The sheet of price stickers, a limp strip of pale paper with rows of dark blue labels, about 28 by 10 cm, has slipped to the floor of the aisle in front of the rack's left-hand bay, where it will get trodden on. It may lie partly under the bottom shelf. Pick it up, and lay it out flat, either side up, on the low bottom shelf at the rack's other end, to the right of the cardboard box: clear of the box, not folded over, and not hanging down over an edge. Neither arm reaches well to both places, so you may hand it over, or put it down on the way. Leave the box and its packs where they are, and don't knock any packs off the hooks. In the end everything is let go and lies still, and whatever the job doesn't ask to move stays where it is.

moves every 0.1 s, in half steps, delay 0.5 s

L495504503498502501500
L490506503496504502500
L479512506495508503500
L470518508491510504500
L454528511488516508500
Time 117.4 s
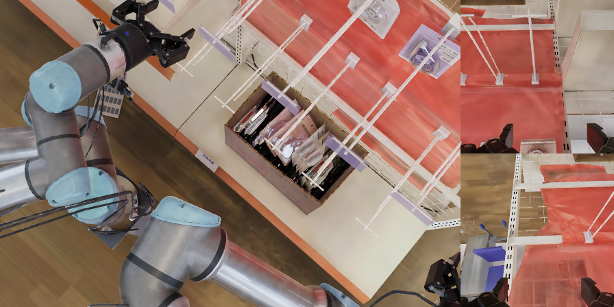C580 R614762244555555563426497567088 L476758362557553563425500566087

L440534514487520509500
L418546514484524512500
L402556513481526516500
L372574508478528520500
L350588503476530523500
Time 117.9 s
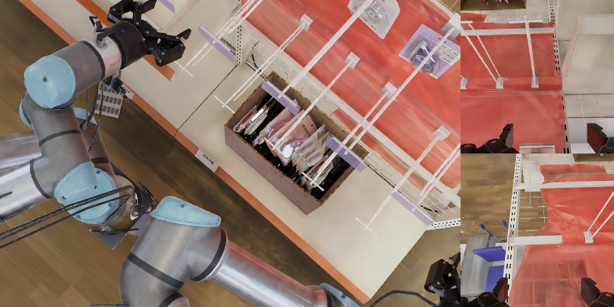C580 R614762244555555563426497567088 L474760363558555561427501568087

L333608496478530527500
L323622490479528526500
L326640486484526526500
L328652482488524526500
L340668483492522524500
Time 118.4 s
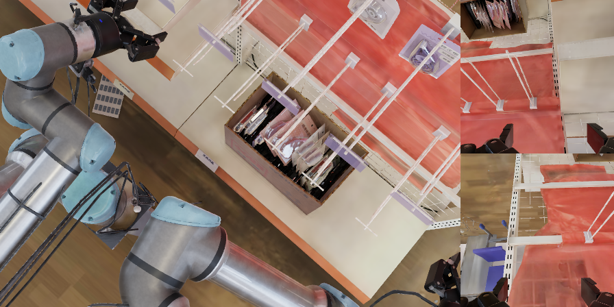C580 R614762244555555563426497567088 L461768365559565548436501577087

L347682484494520523500
L359692485495520522500
L369700487499518521500
L378706493501518520491
L386712496503518519491
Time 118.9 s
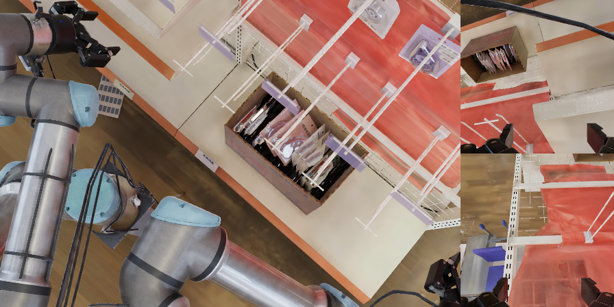C580 R614762244555555563426497567088 L435788364554578533447500585087

L394716499502518517487
L402720500504518516487
L410724502503518514491
L415726504504518513492
L420728506504518513492
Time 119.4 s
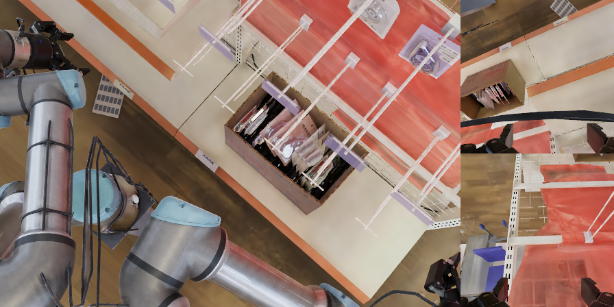C580 R614762244555555563426497567088 L416813363548584526456497590087

L426728508504518513492
L430730508504518512492
L434730511504518512492
L439732512504520512491
L441732516504520512492
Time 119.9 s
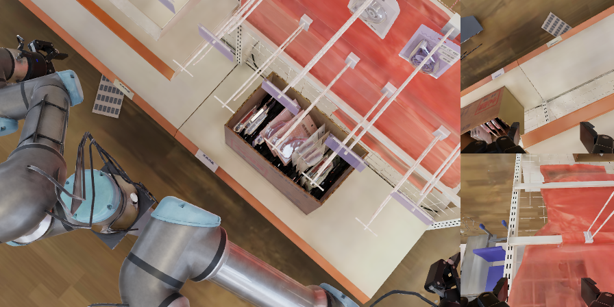C580 R614762244555555563426497567088 L399850364542588523466492594073

L444734517504520512491
L448736517504520512492
L452738520502520513492
L457738521502520513492
L462738523500522513492
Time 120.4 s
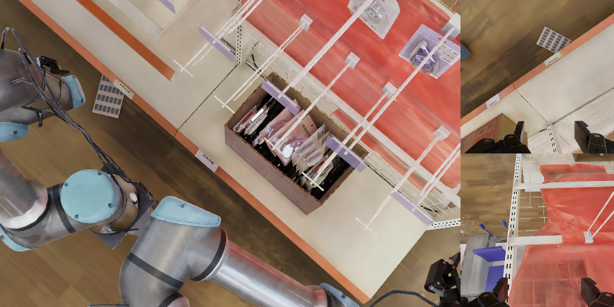C580 R614762244555555563426497567088 L390881365539590521475488596063

L466740526499522516492
L473740527497524517491
L479740530495526521492
L488740535495526525491
L495738538492526529492
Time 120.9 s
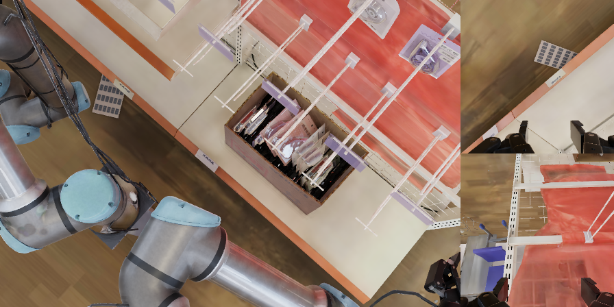C580 R614762244555555563426497567088 L381919369535592518487485598053

L506736544490526534494
L514732547487528538494
L521714547487526538500
L527696545487524538500
L526660539488520535500
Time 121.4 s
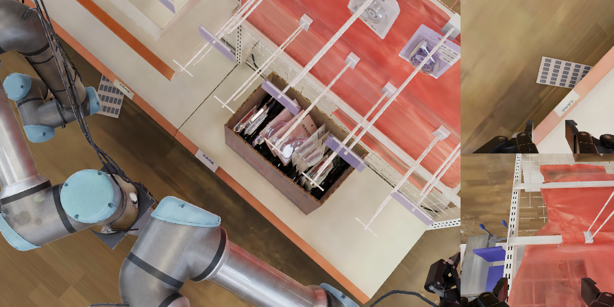C580 R614762244555555563426497567088 L377955374528595513501487599042

L525630532490516529500
L518586522493510521500
L512554512495506513500
L507530505497504508500
L504516503
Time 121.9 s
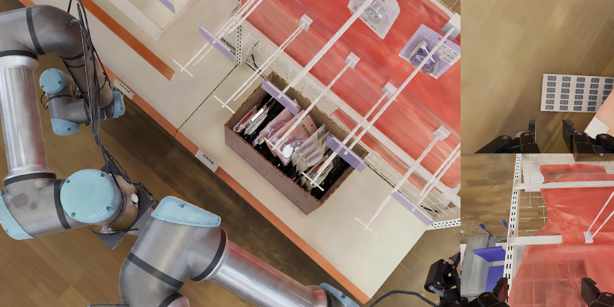C580 R614762244555555563426497567088 L379988381511599504516494599036

L503508501
L502504499
hold
hold
hold
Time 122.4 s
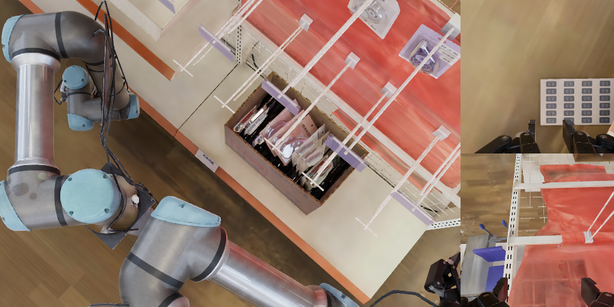C580 R614762244555555563426497567088 L381999384500600500522500598036

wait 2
L498518501
L496538500
L494576501502498499500
L490610498
L490632498
L489642496
L491626495500498500500
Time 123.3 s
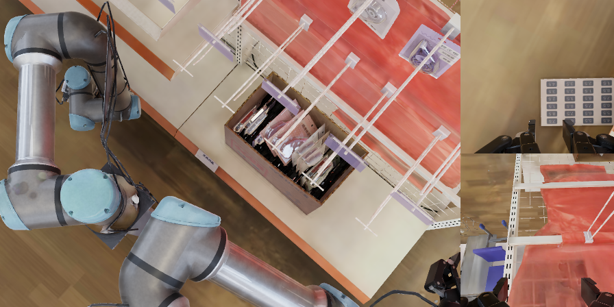C580 R614762244555555563426497567088 L382999384500600500522500597036

L492608497
L495574498
L495546498
L497524499
L497512499
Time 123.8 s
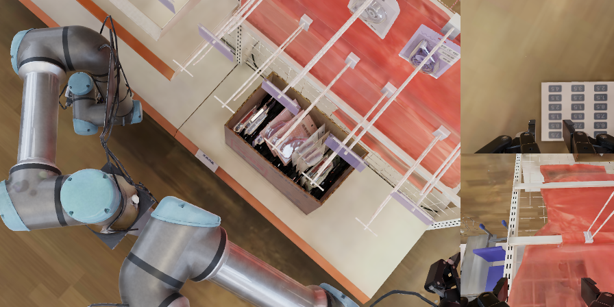C580 R614762244555555563426497567088 L380999384500600500522500598036

L497506499
hold
hold
hold
hold
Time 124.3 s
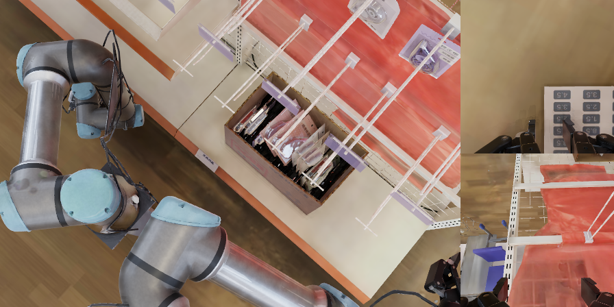C580 R614762244555555563426497567088 L380999384500600500521500598036

hold
L502500499
L503502501
L503504501
L501506502
L501506502
L500506500
L500506500
L502506499
L502506499
L500508500
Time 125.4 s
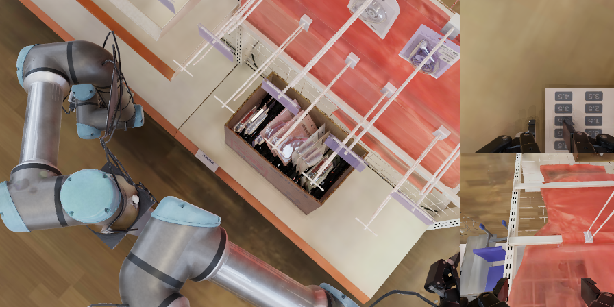C580 R614762244555555563426497567088 L379999384500600500521500598036

L501508502
L501506502
L501506502
L500508500
L502506499
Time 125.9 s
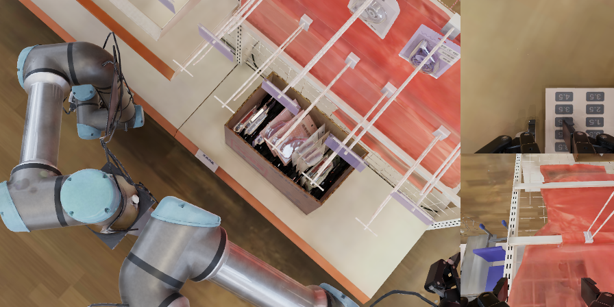C580 R614762244555555563426497567088 L379999384500600500521500598036

L502508499
L502508499
L500506500
L500506500
L500500500
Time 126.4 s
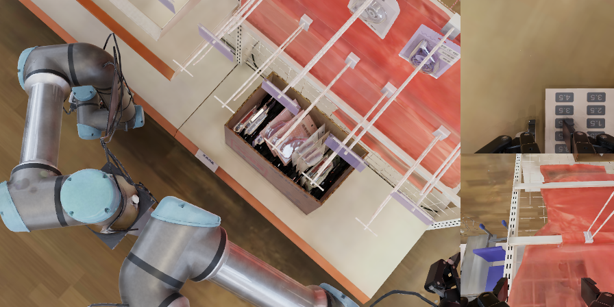C580 R614762244555555563426497567088 L379999384500600500521500598036

hold
hold
L500496500
L501494497
L501492497
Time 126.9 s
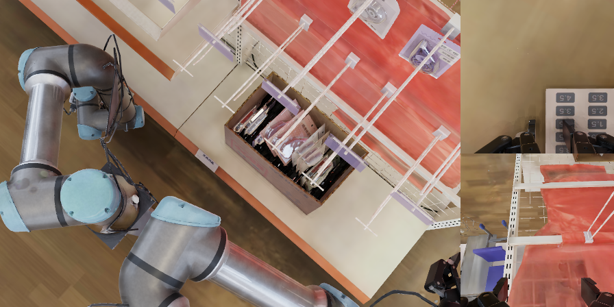C580 R614762244555555563426497567088 L379999384500600500521500598036

L500490500
L500492500
L500492504
L500492504
L500494504500500500463
L500494504500500500463
L498496505500500500463
L500496504
L500498504500500500479
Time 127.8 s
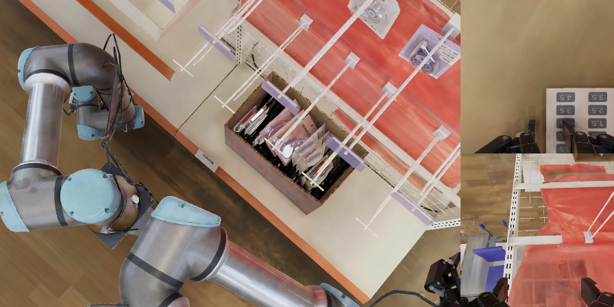C580 R614762244555555563426497567088 L380999383500600500521500598036

L499498503500500500491
L500500500500500500491
L500500500500500500491
hold
hold
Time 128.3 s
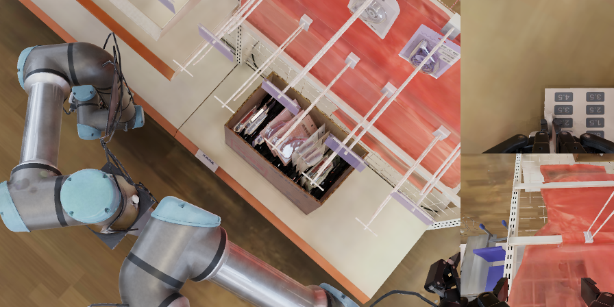C580 R614762244555555563426497567088 L380999383500600500521500598009

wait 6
L496496484
L493492468
L489480441
L482470419
L477452395
L474438375
L474414368498494501491
L478396366496488500491
L490366389488470499491
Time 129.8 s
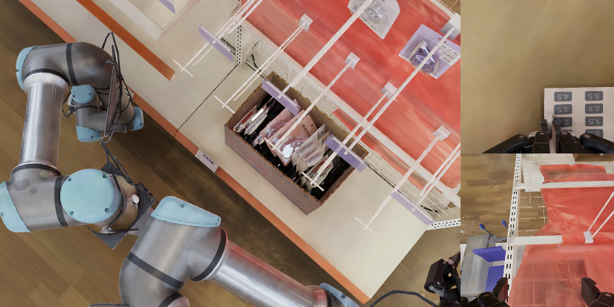C580 R614762244555555563426497567088 L379999380500600500521500598009

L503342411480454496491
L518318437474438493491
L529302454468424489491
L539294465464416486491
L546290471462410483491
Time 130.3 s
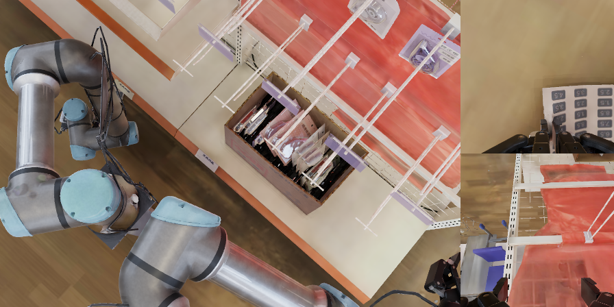C580 R614762244555555563426497567088 L375999362500600499519501598009

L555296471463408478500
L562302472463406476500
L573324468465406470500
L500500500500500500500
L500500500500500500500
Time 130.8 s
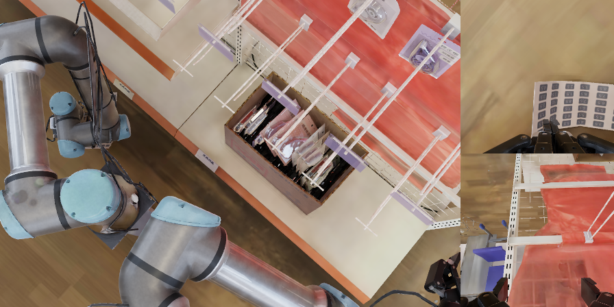C580 R614762244555555563426497567088 L378994352506599486487515598002

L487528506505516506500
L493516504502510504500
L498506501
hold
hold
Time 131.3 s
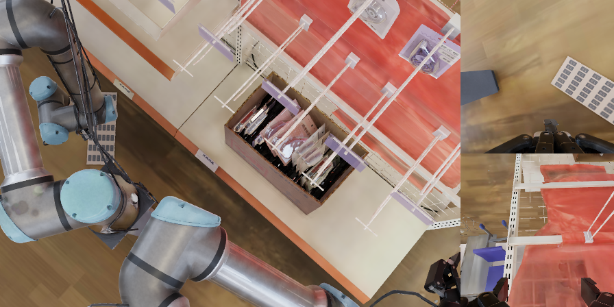C580 R614762244555555563426497567088 L385970349524594477453532582000

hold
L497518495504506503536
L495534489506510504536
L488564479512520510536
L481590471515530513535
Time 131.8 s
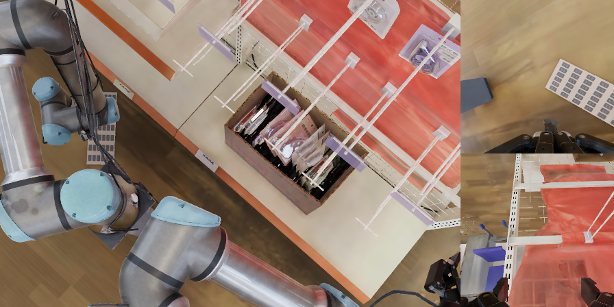C580 R614762244555555563426497567088 L384972349521595478457529585000

L476622461521540516521
L472646453527548518506
L470664448531554518500
L468676444534558519500
L472680447532556515500
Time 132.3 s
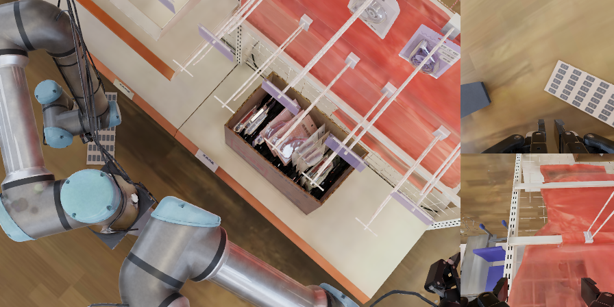C580 R614762244555555563426497567088 L383975348519596478459528587015

L475682450529552514500
L481668462523538511500
L487656473515524508500
L492626484509514505500
L496602491505506502500
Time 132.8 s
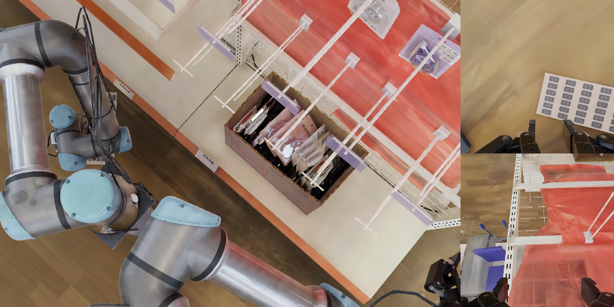C580 R614762244555555563426497567088 L379999341506599489482511598036

L497568495
L499542498
L499522498
L500510500
hold
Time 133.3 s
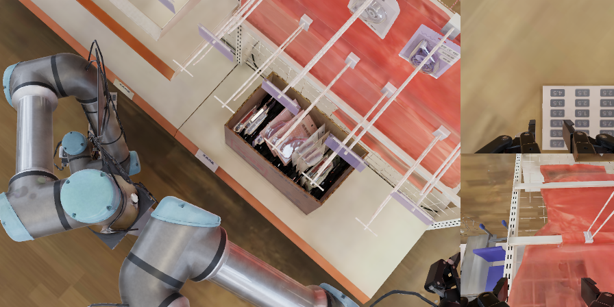C580 R614762244555555563426497567088 L376999336499600500500500600036

hold
hold
hold
hold
L500500500
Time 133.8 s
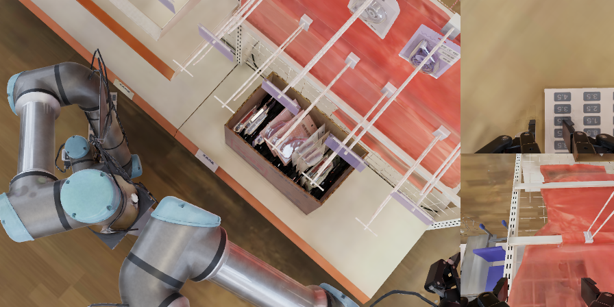C580 R614762244555555563426497567088 L376999336499600501501499600036

L500502500
L500504500
L500506500
L500506500
L500506500
L500506500
L500508500
L500506500
L500508500
L500508500
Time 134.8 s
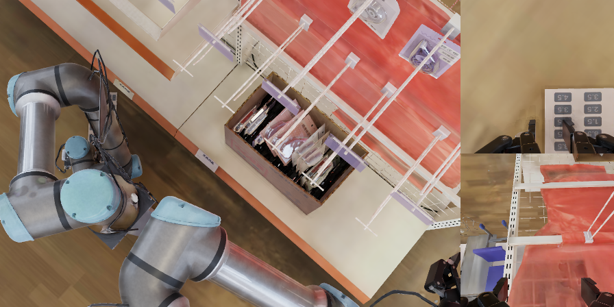C580 R614762244555555563426497567088 L376999336499600501501499600036

L500506500
L500508500
L502508499
L502506499
L502506499
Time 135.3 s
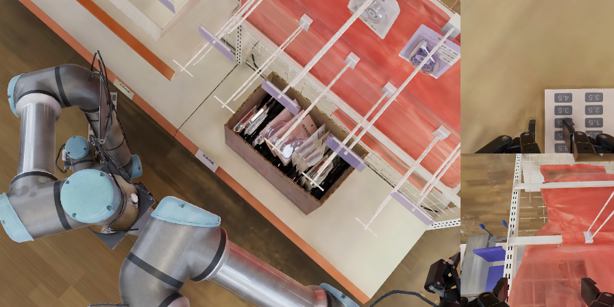C580 R614762244555555563426497567088 L376999336499600501501499600036

L500506500
L500506500
L500508500
L500508500
L500508500
